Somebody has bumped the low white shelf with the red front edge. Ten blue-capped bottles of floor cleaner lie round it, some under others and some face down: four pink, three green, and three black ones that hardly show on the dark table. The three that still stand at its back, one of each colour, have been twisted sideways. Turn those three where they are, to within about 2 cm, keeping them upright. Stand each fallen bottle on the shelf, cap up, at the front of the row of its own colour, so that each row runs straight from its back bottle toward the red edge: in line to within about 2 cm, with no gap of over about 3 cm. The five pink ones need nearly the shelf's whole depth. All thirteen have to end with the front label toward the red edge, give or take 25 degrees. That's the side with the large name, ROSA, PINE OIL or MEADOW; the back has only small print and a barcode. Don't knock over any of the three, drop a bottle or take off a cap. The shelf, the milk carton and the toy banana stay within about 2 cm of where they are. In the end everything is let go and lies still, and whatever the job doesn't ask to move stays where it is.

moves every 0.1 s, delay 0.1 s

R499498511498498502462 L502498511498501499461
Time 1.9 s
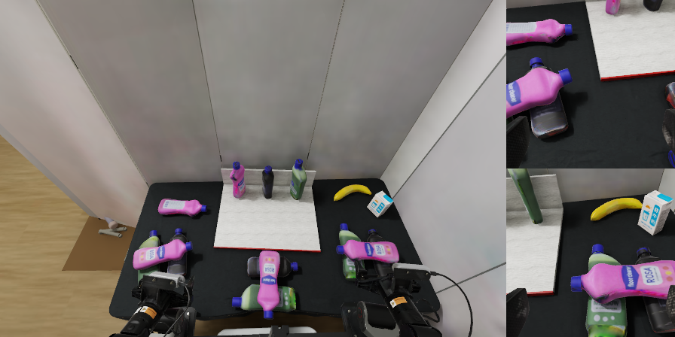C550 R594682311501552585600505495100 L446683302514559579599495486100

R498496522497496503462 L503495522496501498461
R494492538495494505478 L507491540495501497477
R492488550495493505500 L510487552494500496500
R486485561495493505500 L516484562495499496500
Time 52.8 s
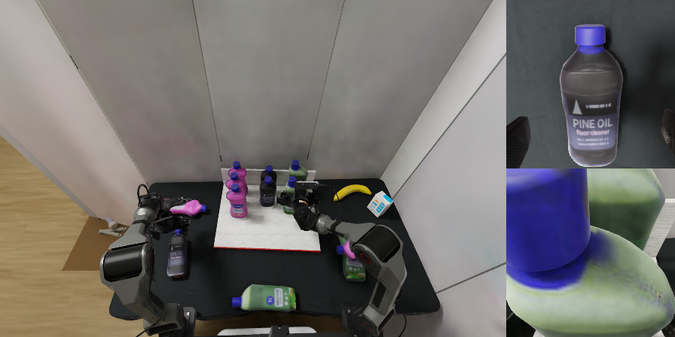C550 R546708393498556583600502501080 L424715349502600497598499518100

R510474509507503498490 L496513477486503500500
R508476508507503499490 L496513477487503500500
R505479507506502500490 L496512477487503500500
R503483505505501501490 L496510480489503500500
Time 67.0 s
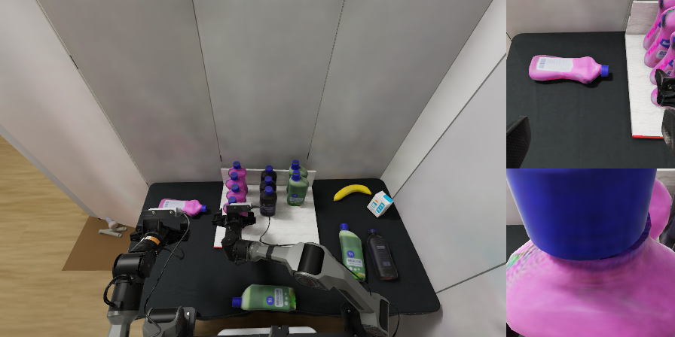C550 R483710374491549586600504508099 L437669337498564577600499504099

R502519475495500498500 L507508496495498494500
R502516460495500497500 L515516492490496488500
R510512451492499497500 L526528485481492480500
R518510449488500496500 L534536479476488476500
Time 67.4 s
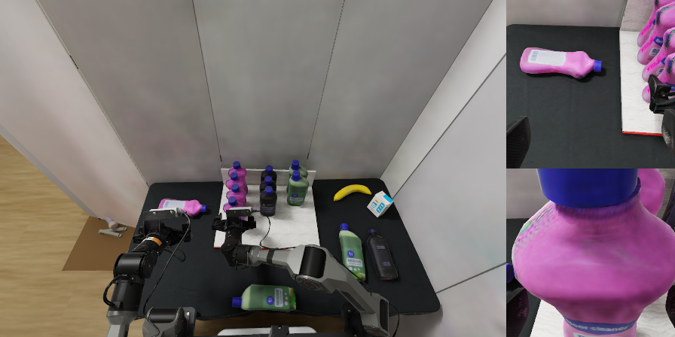C550 R483710365490551585600504509099 L442671335503569572599488507099

R546513459478500494500 L543544475469484473500
R570517468470500491500 L548548472466481471500
R584520476467500490500 L553550468464478472500
R588522481468500491500 L557551465463477474500
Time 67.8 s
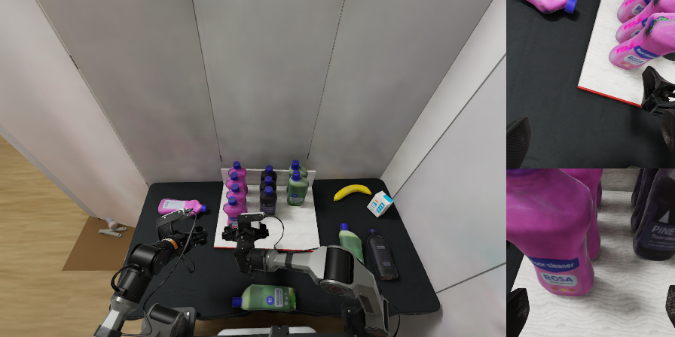C550 R502707356494570571600500508099 L457684328519585549587462532099

R587523481471500493500 L561549462462475476500
R585522481472500494500 L562548460462473477500
R583521481474500495500 L564545461463471479500
R582521480476500496500 L565543460464470481500
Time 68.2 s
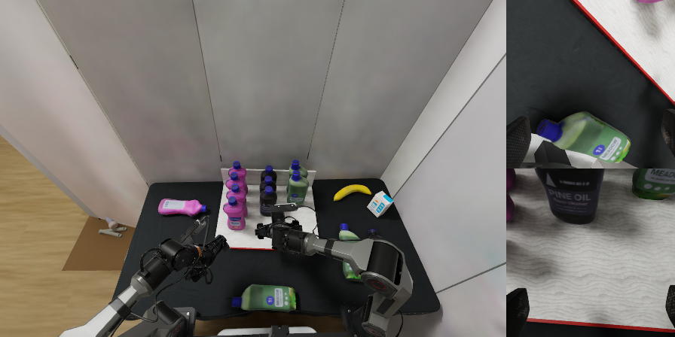C550 R532709353502587549600494507099 L478699317535592520561461569099

R581520479477500497500 L563540461465468483500
R580520479478500498500 L560538461467467486500
R579519479479500499500 L550534467471469490500
R579519478480500499500 L541530472475471493500
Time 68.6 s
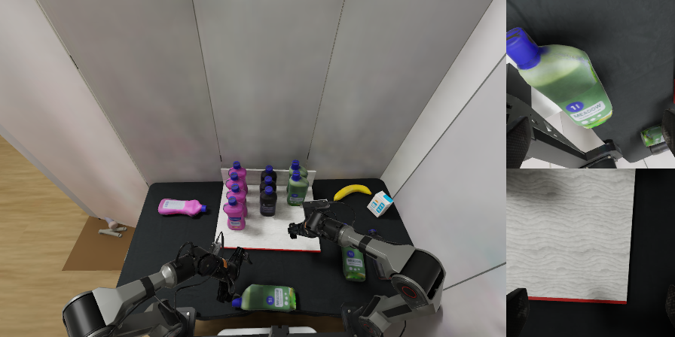C550 R562711351506595531599491506099 L498711306548588501527484595099

R579518476481500500500 L529525480481477496500
R579518475481500501500 L520521484485480498500
R578517474482500503500 L510515490490488500500
R576517474482500504500 L503511494494493501500
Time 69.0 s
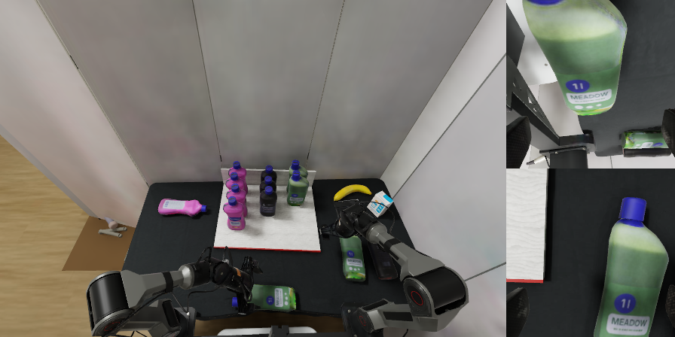C550 R591713346509599514599490506099 L507716301554584499504499600099

R572516474484499505500 L498509495497497502500
R568516476485498507500 L497508495498499502500
R557516481488498508500 L496508495498500502500
R546516484490498509500 L496508496498500502500
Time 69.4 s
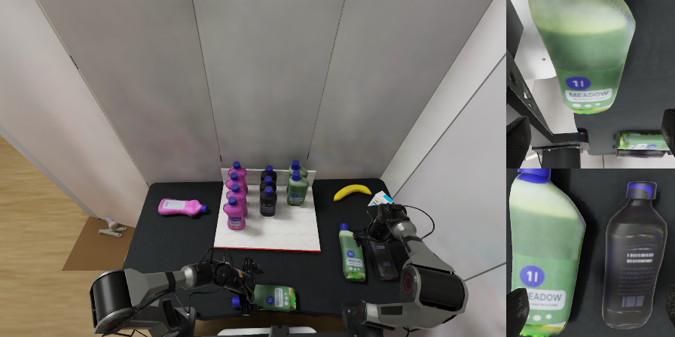C550 R618714339508600500599492508099 L507717301554584499502500600099

R532515488492498510500 L497506496
R523514491494499510500 L498504498
R510513495496499508500
R500512498497500507500
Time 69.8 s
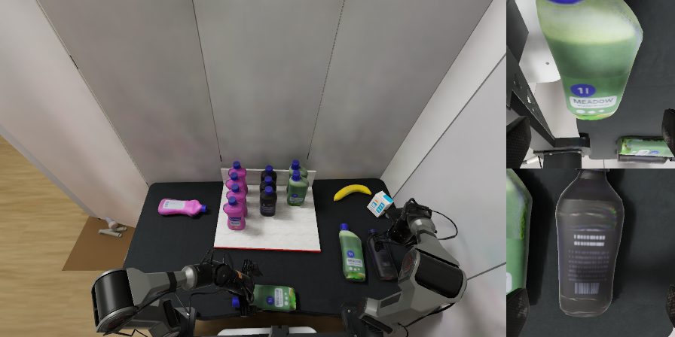C550 R630716336504600494599497510099 L507719300553585498502501600099

R494512501498501506500
R492511501498502506500
R492511501499502505500
R493511501499502505500
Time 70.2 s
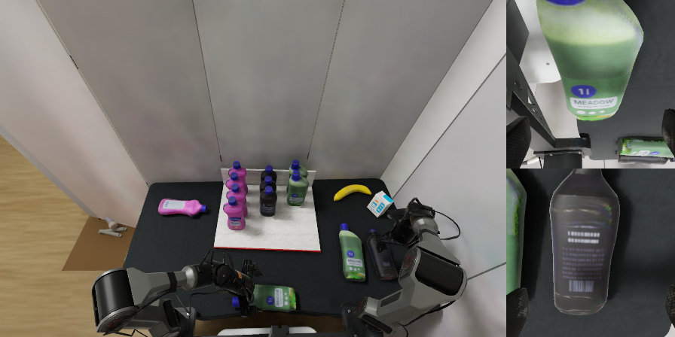C550 R630716336502600493599499510099 L507719300553585498502501600099

R494509501499501504500
R496506500
R498504500
R499502500
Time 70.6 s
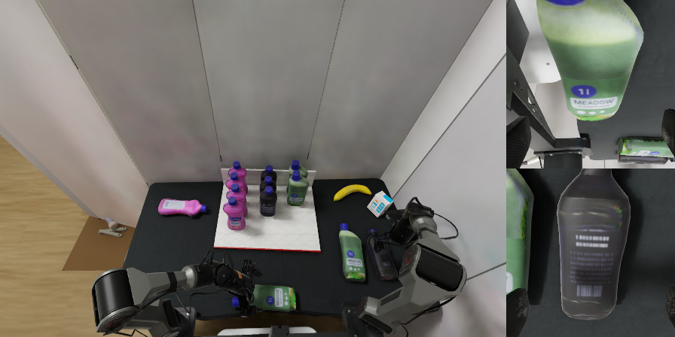C550 R629718336499600492600502509099 L507719300553585498502501600099

hold
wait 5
L504515499500500505500
L509530499500500509500
L512538498501501511500
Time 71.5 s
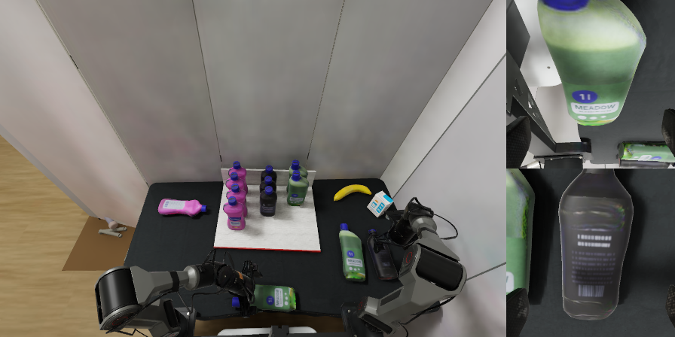C550 R629719336498600491600503509099 L507724299548588496502503600099

L515538500502501510500
L516529501502501506500
L515521502
L514515502
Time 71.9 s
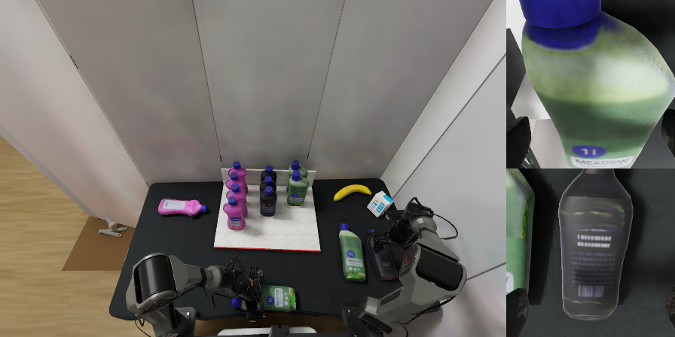C550 R629719336498600491600503509099 L510736299538593497503503600099

L513512501
L511506501
L509501501
L507498501500500498460
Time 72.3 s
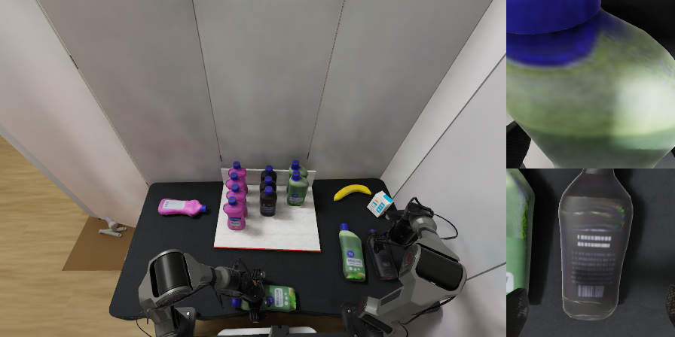C550 R629719336498600491600503509099 L511740299538593497503502600099

L507497501500500498460
L506497500500500498460
L505497500500500498460
L505497499500501499460
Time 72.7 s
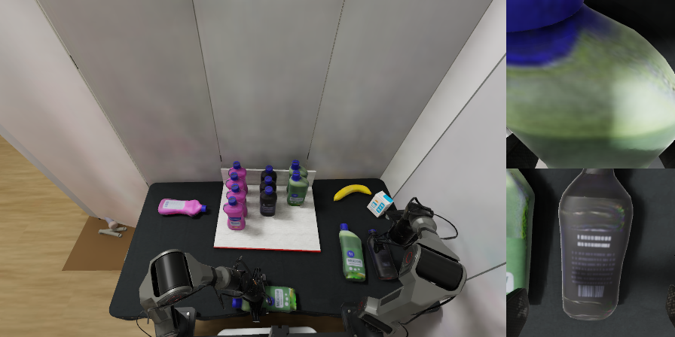C550 R629719336498600491600503509099 L512740300539592498502502600079

L504497500500501499460
L504497500
L503498500
L502493500
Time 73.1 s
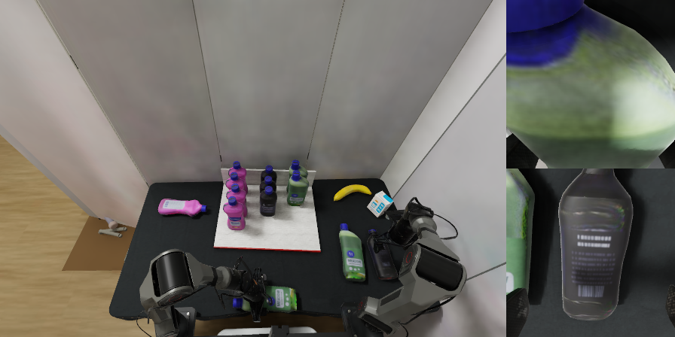C550 R629719336498600491600503509099 L512740300539592498503501600079

L502488500
L502481500500500496490
L503474500500500492490
L504471501500500488490
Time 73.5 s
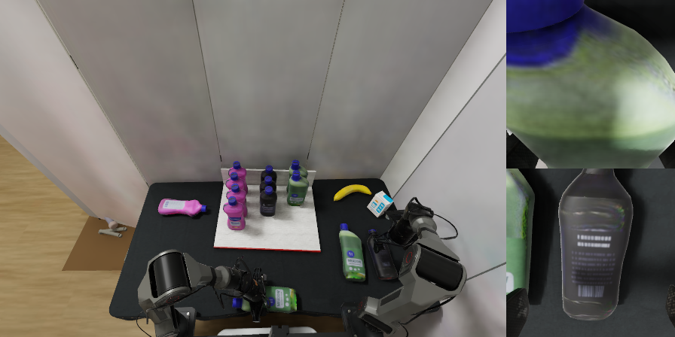C550 R629719336498600491600503509099 L513737299540591497504502600079

L502472502500499485490
L503475509505506488490
L507476517509513492490
L512476529515520497490
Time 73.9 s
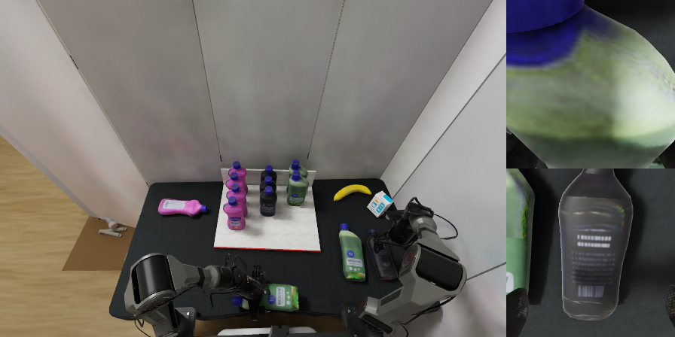C550 R629719336498600491600503509099 L514730301550587497509498600079

L517475537519525501490
L521473547523526505490
L521474553525526508490
L521474557527524512490
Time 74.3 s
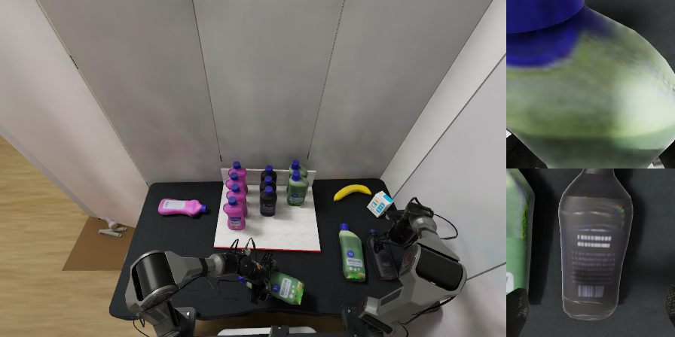C550 R629719336498600491600503509099 L520723313545589500541479589079

L521473559529522513490
L523471560531520514490
L524470559532518515490
L526468557532517515490
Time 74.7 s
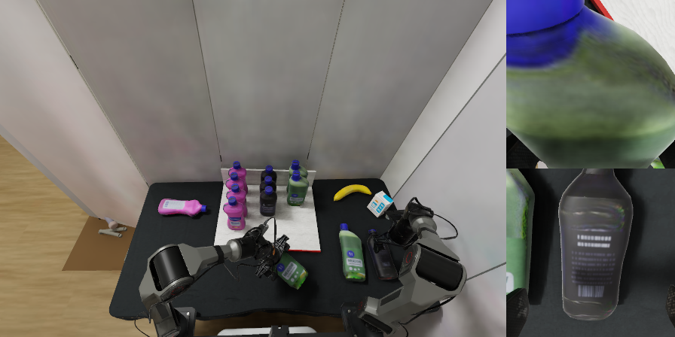C550 R629719336498600491600503509099 L527717331529594518568466565079

L527467556533516515490
L527466556534516516490
L527466555535515516490
L526466555535514517490
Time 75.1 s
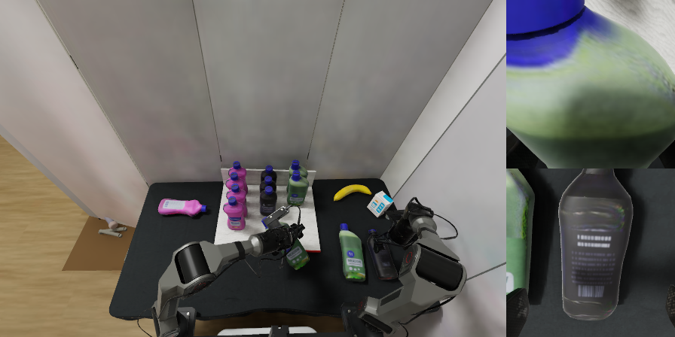C550 R629719336498600491600503509099 L535712348514588545586466538079

L525466555535513517490
L524468556535513517490
L523470557536513518490
L519474554534512518490
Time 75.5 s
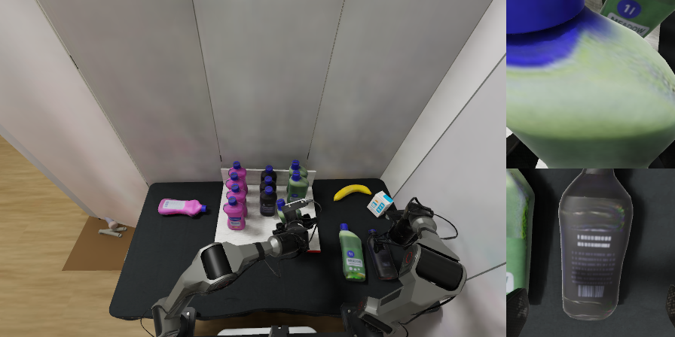C550 R629719336498600491600503509099 L543709364506571570596478514079

L516477550531511517490
L511479541526509514490
L508479536523507511490
L504477527518504507490
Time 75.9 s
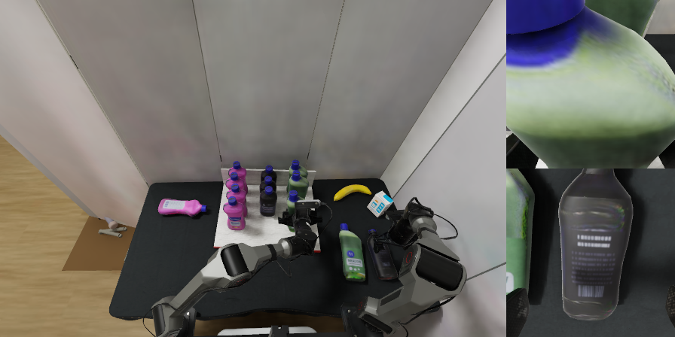C550 R629719336498600491600503509099 L548712376504552585600496498079

L502477522514502504490
L499477516510500501490
L497477512507499500490
L495477510506499499490
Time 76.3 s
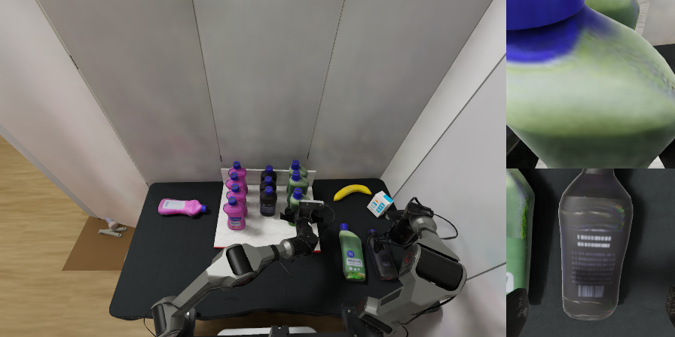C550 R629719336498600491600503509099 L550712379505546588600501494079

L495477510505499499490
L495478510505499499490
L495478510505499499490
L496479508505499499490
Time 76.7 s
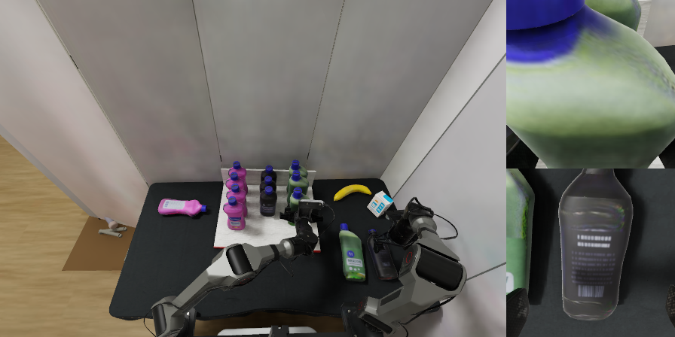C550 R629719336498600491600503509099 L549711380505546589600501494079

L498481505504499499490
L499484502503499499490
L501489500
L502494499
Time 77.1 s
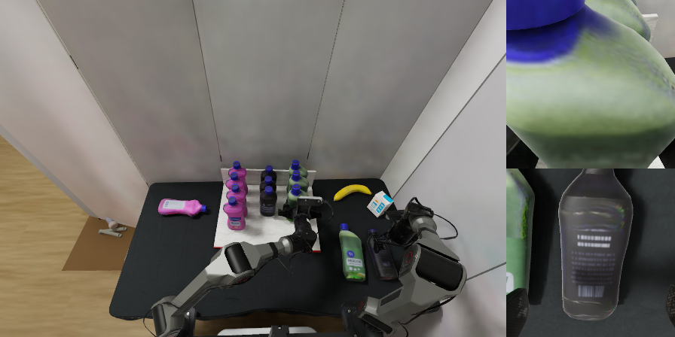C550 R629719336498600491600503509099 L548707382503543590600501496079

L502498499
L502500498
L501501498
L501501498
L501501499
hold
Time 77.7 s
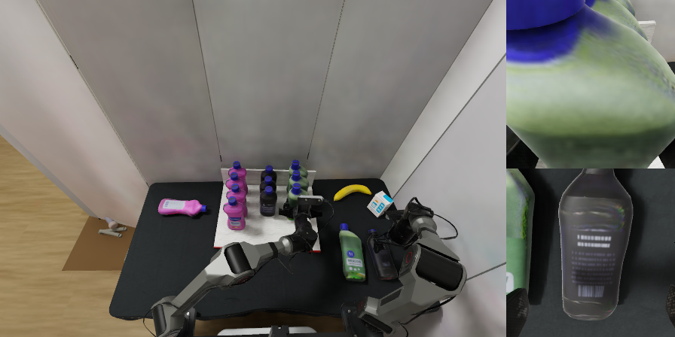C550 R629719336498600491600503509099 L548707382504542591600500496079

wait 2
R498516497495502500500 L502502506
R497532495490504500500 L505504512501500500490
R496542493488506500500 L506507518
R497543493487506499500 L504512521501499502490
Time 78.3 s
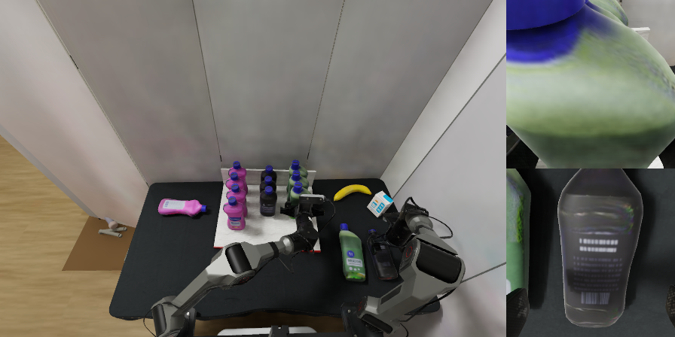C550 R627727335497598483600504506099 L551705383505540591600499495079

R499534494492504498500 L501517518
R500525495496502498500 L500519513
R501519495 L499521508
R502517496 L499521504
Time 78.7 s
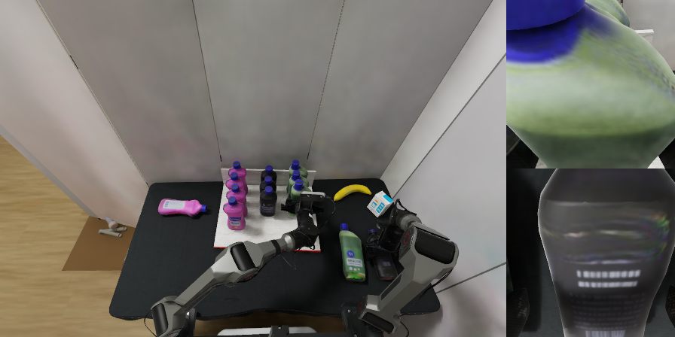C550 R627737333497597477600504502099 L551709388503540592600502496079

R502511497 L500519503498500500522
R502505498 L500518503498500500522
R502501499500500499460 L500514503498500501517
R502500499500500499460 L498520501496500501500
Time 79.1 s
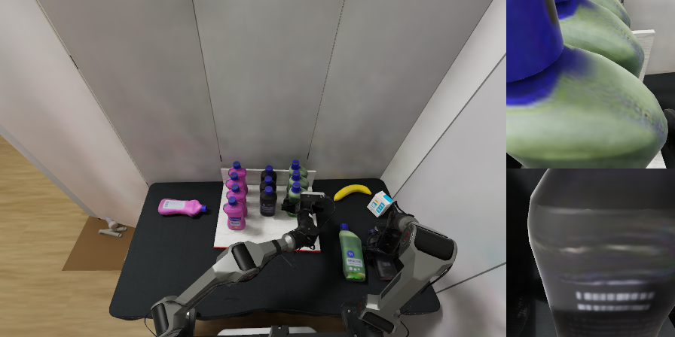C550 R627740333497597477600503502085 L552707389504537593600500496099

R502500498500500499460 L496526499495500502500
R500500498500500500460 L496529499495500503500
R500500499500500500460 L496530499495500503500
R500500499499500500460 L496531499494500503500
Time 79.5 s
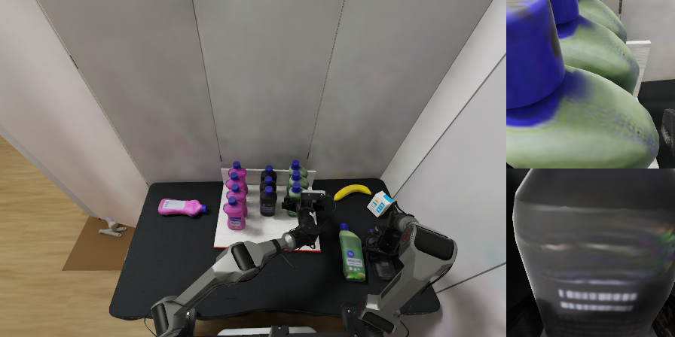C550 R627740333498597477600503503070 L552706389504537593600500496099

L496529499495500503500
L498525498496500502500
R499496499 L499516491497500502500
R500491499 L499506484
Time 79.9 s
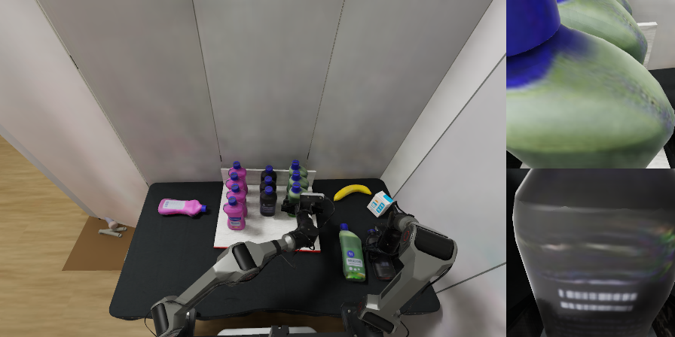C550 R627740333498597477600503503070 L551713388502540592600503496099

R500477499 L498496472
R500464499 L500486459
R502460511509493494490 L499477455499506500500
R505462526519486489490 L496474457497512503500
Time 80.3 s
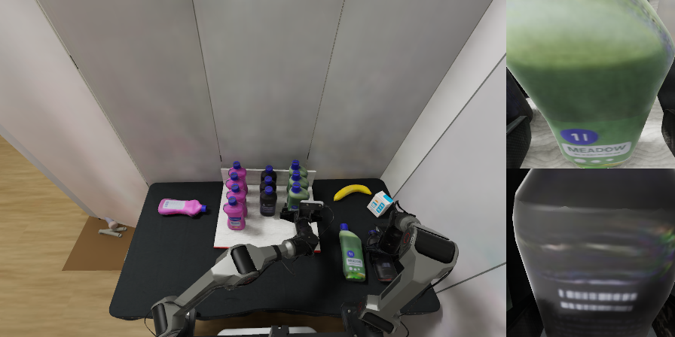C550 R626734331498597476600503503070 L549714377503544590600504495099

R505467540526479484490 L488472461493521506500
R505471547529475482490 L483472462490529509500
R501470555531473482490 L476472458489538510500
R498466560532473483490 L469472454490543510500
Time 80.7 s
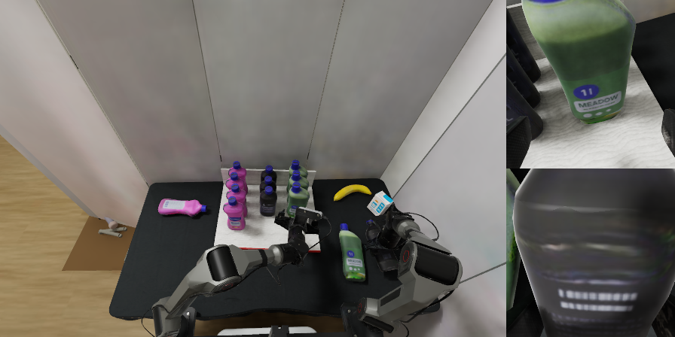C550 R626728341515599503596484525070 L543706363523555580593511465099

R491462565533472484490 L461474450494545507500
R485460567534471485490 L457476446497547504500
R475459567535470487490 L454479441503548499500
R467457567536469489490 L453481437508549495500
